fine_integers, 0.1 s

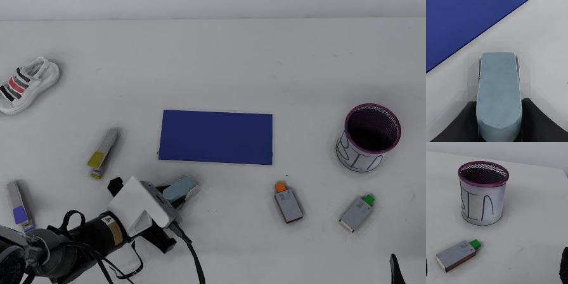R 175 -288 139, 96 4 -29, 7 -99 9, 88. L 311 77 14, 57 -63 -53, -75 -67 -1, 27. Camera 1 8 868, 44 0 -90, -1 -100 0
17462,-28796,13868,24870,1774,18576,8840,31093,7731,1405,22372,-10083,12422,2710

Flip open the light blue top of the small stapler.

17696,-27883,15012,26285,875,18327,4764,31219,7446,3662,22289,-10159,12614,1491
